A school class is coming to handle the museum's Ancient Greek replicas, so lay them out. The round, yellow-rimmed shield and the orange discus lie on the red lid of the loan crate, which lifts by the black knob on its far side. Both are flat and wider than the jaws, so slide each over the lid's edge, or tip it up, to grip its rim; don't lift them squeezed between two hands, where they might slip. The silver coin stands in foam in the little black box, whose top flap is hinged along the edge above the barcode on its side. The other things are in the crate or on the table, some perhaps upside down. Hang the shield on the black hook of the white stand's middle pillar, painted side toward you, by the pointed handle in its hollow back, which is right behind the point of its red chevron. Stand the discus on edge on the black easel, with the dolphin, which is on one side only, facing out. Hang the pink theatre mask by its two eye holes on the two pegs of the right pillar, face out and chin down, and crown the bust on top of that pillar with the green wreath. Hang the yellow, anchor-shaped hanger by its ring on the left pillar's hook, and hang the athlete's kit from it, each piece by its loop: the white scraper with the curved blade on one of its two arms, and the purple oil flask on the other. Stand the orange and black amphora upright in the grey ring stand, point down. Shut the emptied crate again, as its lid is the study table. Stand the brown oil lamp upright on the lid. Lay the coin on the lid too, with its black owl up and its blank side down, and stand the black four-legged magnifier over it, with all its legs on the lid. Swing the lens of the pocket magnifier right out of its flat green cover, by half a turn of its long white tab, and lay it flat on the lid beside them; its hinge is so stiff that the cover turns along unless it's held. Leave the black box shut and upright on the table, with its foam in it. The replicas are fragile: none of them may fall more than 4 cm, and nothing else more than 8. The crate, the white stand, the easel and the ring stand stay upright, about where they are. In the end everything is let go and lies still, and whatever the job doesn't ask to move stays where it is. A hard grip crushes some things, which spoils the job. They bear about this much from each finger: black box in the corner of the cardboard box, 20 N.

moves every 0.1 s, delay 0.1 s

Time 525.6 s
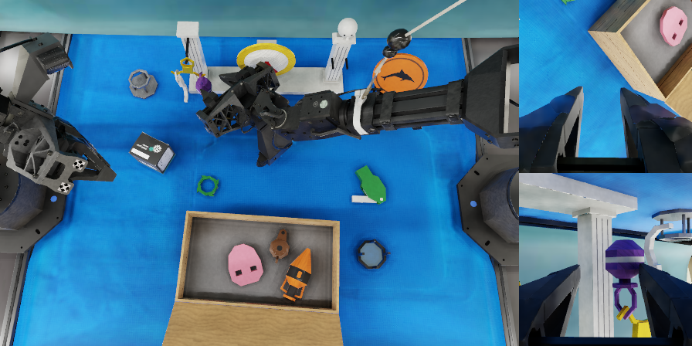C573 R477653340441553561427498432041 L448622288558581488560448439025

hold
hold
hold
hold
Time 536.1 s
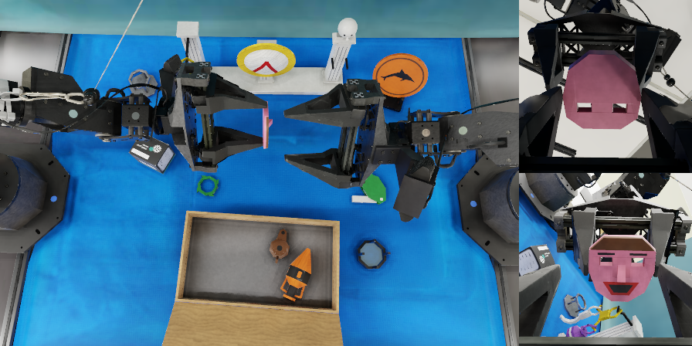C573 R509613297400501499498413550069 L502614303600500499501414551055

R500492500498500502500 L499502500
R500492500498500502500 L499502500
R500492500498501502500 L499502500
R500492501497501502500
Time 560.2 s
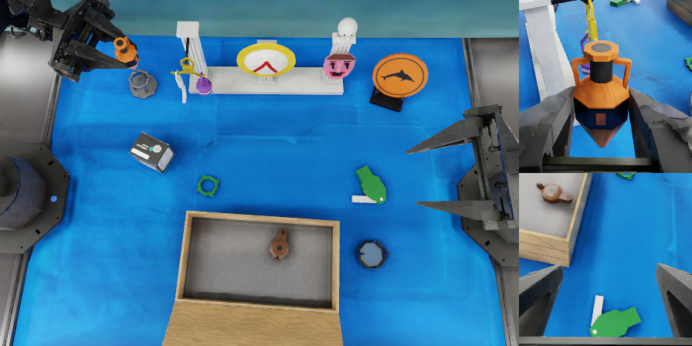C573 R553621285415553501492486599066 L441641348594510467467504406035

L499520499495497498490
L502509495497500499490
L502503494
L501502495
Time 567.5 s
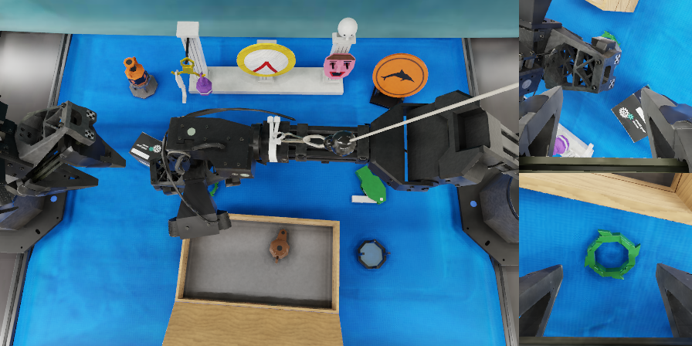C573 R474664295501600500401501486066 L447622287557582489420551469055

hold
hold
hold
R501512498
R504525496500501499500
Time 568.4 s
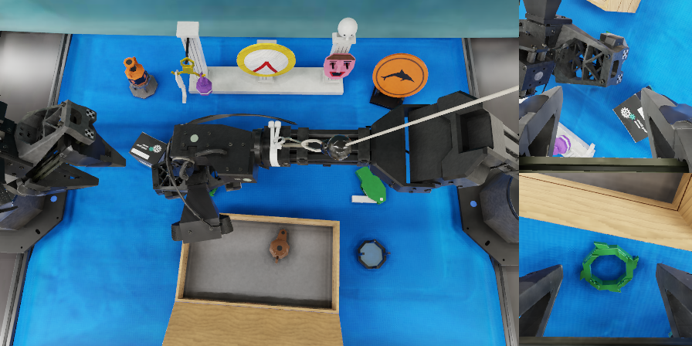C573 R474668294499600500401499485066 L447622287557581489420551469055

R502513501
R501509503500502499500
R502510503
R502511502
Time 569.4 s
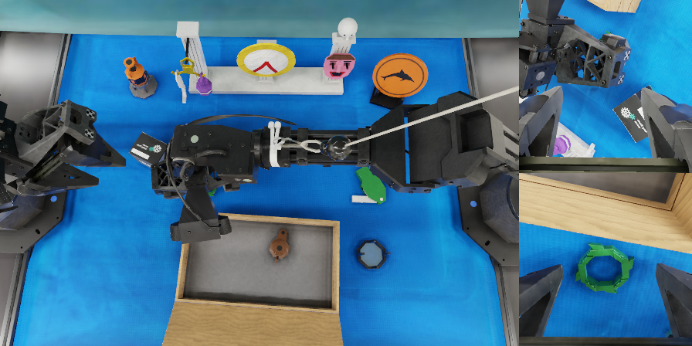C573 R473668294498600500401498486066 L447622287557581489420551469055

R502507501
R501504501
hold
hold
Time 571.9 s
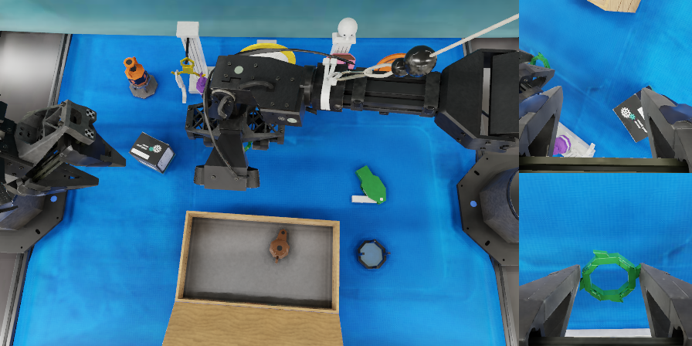C573 R492651311502600500400502510041 L447622287557581489420551469055

R542461538500515502490
R543461538500515501490
R544462539500515501490
R544463538500515501490
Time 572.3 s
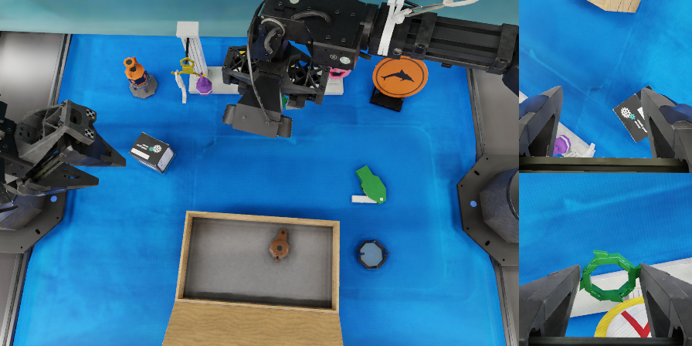C573 R507638325501600500404501528041 L447622287557581489420551469055

R543463538500516501490
R541460539501516502490
R539457540502515503490
R539459540501515502490
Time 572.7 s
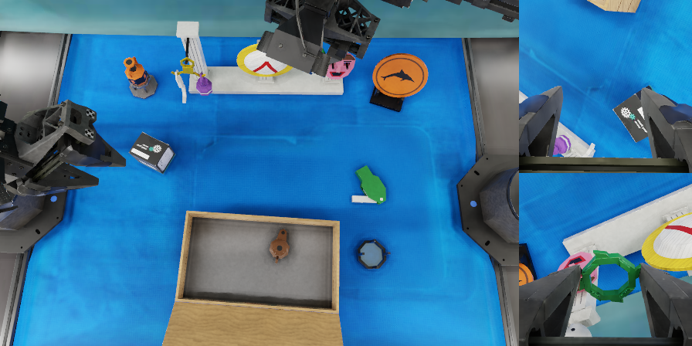C573 R522626339500600500411500546041 L447622287557581489420551469055

R540462540501515502490
R531488526500511500490
R521512513499506499490
R506515503
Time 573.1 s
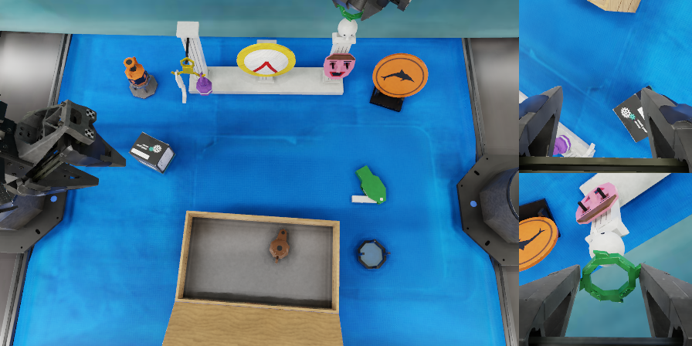C573 R535618352500600500420500560041 L447622287557581489420551469055

R498507499
R497501498
R498502498
R498502499
R497501499
R497501499
R498502499
R498501499
R498501499
hold
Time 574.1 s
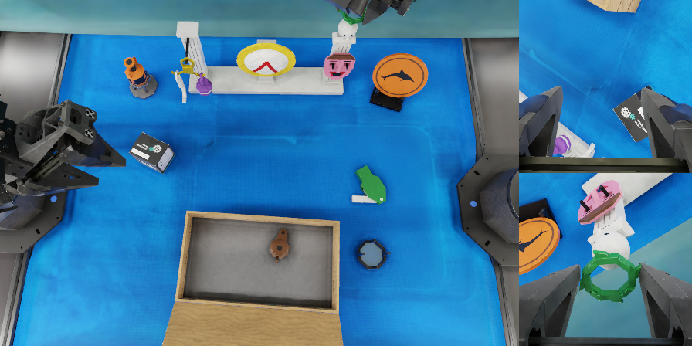C573 R536621352501600500421501561041 L447622287557581489420551469055

hold
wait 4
R501510500499500501490
R503521499497499501490
R504522499497499501490
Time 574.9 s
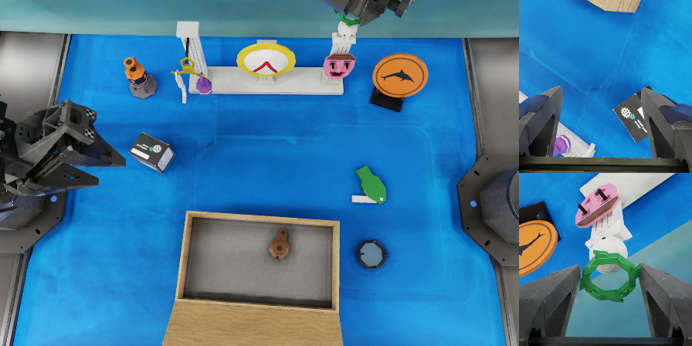C573 R535622352500600499420500560041 L447622287557581489420551469055

R504519500
R503509502
R501502500500500500490
hold
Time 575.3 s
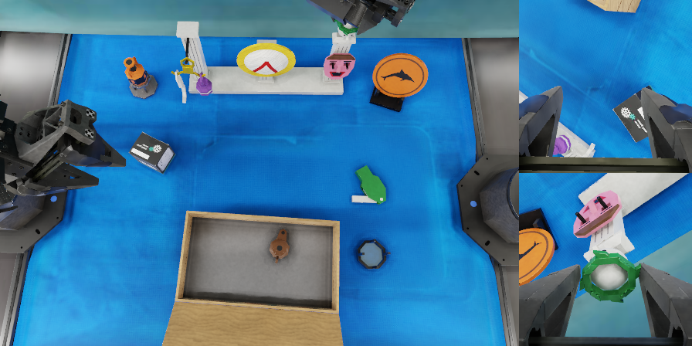C573 R535626352498600498420500560041 L447622287557581489420551469055

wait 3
R500500500500499500521
R500500500500500500521
R500500500500500500518
hold
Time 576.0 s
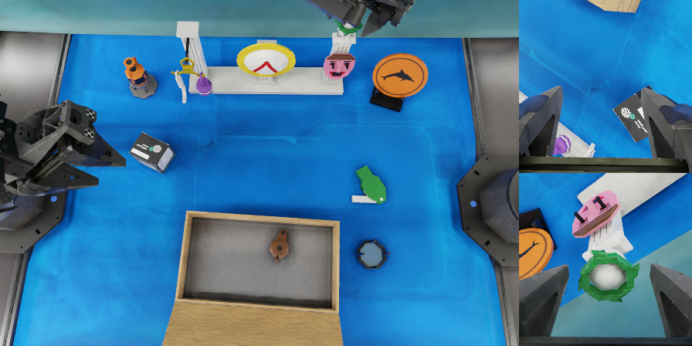C573 R535626352498600498420500560059 L447622287557581489420551469055

hold
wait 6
R500486502501500501500
R500471503501500502500
R497464499501499503492
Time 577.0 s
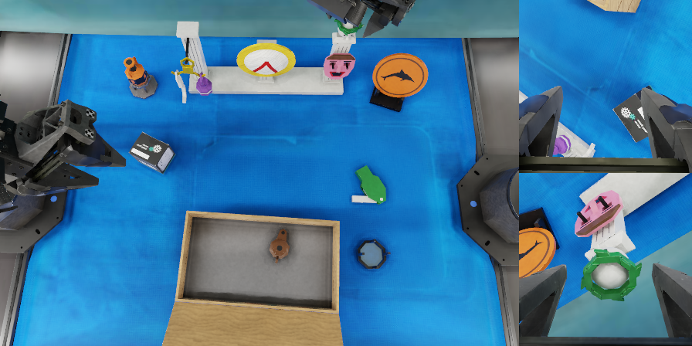C573 R536625352499600498420500560061 L447622287557581489420551469055

R495464493501498503492
R492484473499496502495
R489503455497494501500
R484514443496493502500
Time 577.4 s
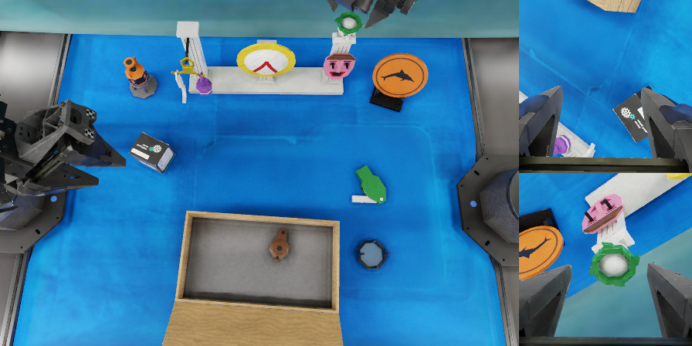C573 R534618346498600496418501557054 L447622287557581489420551469055

R482516441496493502500
R482515442496493503500
R483516443496494503500
R483515443496494503500
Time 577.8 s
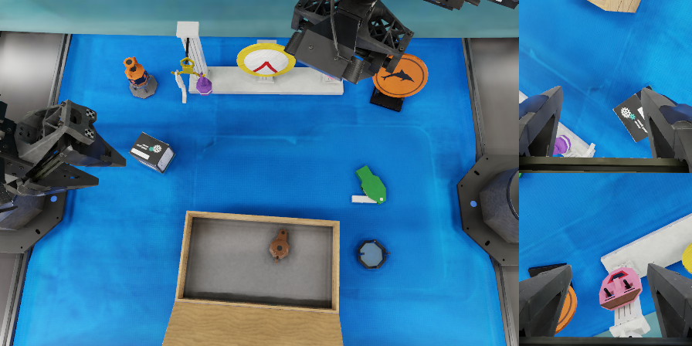C573 R528625326498600491413502549053 L447622287557581489420551469055

R482515443496493503500
R482518443495493502500
R482521443495493502500
R482522443495494501500
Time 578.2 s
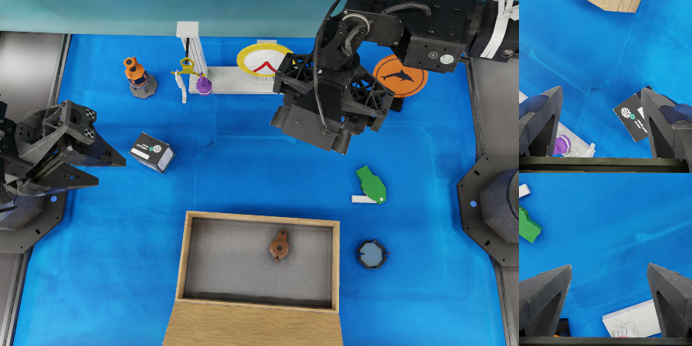C573 R522631306496599486409502541053 L447622287557581489420551469055

R482523442495494501500
R481520442495494502500
R480520443495494502500
R478518443496494503500
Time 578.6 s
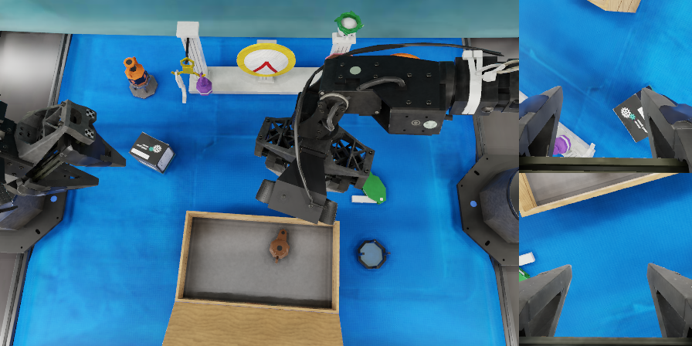C573 R515637285495598480405502533053 L447622287557581489420551469055

R475517443496494504500
R483528455497496502500
R493540468497498499500
R495527486498500500500
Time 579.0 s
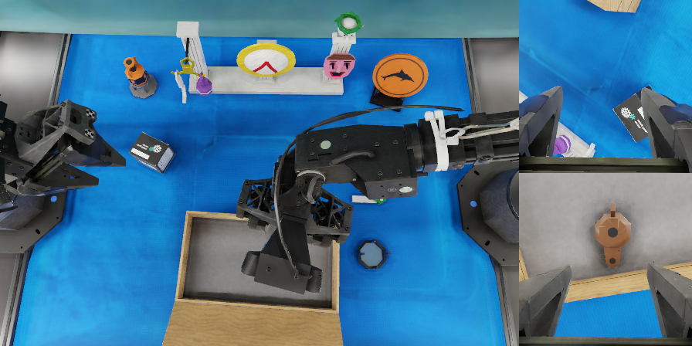C573 R509645267494597476403501525053 L447622287557581489420551469055

R495509497
R496500501
R496499502
R496499501
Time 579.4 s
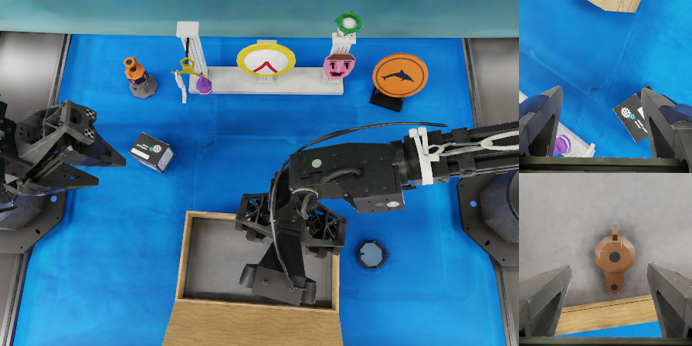C573 R508650265495597475403501525053 L447622287557581489420551469055

R496499501
R496500501
R496500501
R496499502
R498500502
R499500502
hold
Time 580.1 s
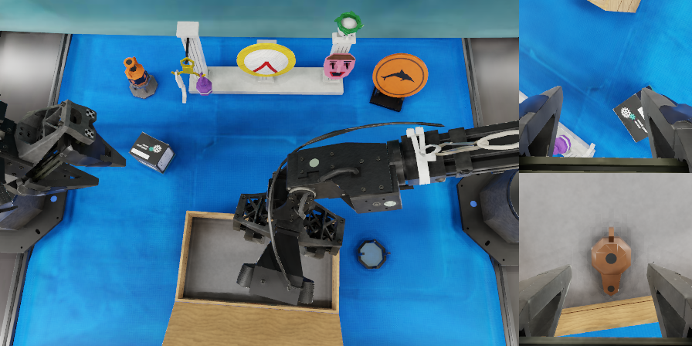C573 R508650265495597475403501525053 L447622287557581489420551469055

hold
hold
R501510498
R504521495500500499500
R505524495
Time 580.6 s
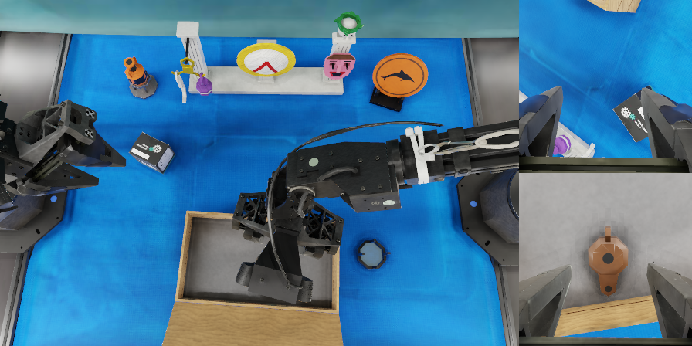C573 R507651265494597475403500526053 L447622287557581489420551469055

R504523494
R504516494
R504512493
R504510493
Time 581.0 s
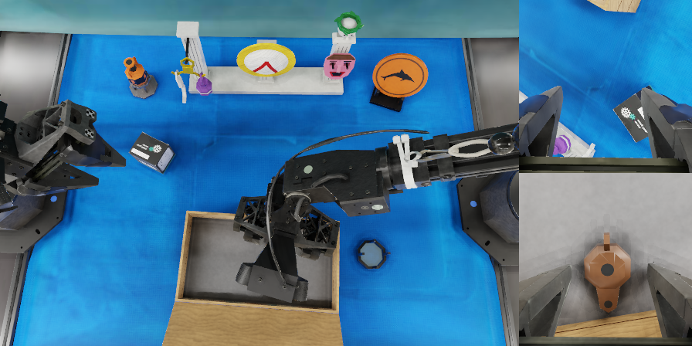C573 R507657265494597475404501527053 L447622287557581489420551469055

R504510493
R503505495
R500499497501499501500
R500499497
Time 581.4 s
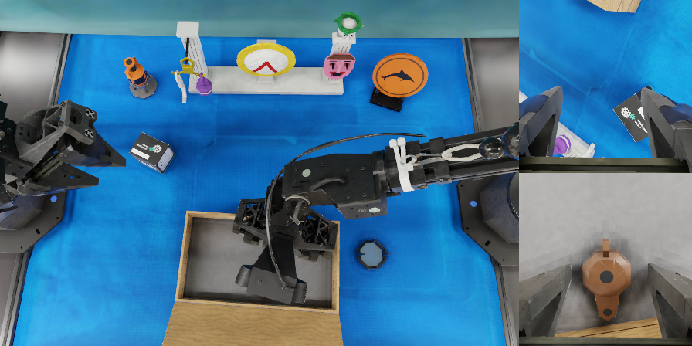C573 R507659264493597475404501527053 L447622287557581489420551469055

R501500497
R501500496
R501500496
R501500496
R502500496
R501500497
R501500497
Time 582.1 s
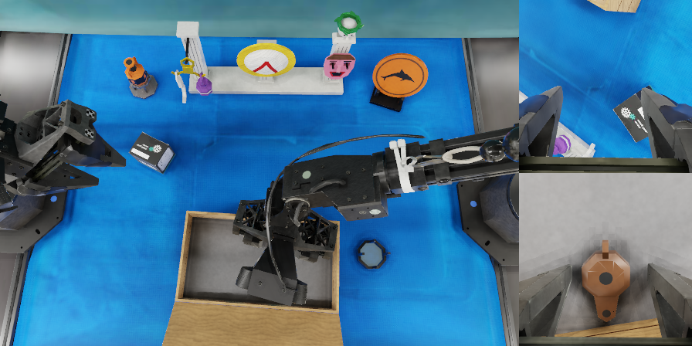C573 R507659264493597475403500526053 L447622287557581489420551469055

R501500498
R501500498
R501500498
R501499498
R501499498
hold
R500499503
R500500504
